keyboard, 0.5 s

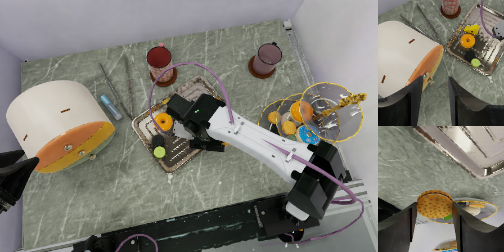R 102 658 133, 18 98 1, 12 -4 99, 46. L -306 386 42, 32 42 85, 93 0 -36, 34. Camera 761, 0 97 26, 100 0 0

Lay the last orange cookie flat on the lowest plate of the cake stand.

R> d49 r5 s32 k1 q13 l4 x8
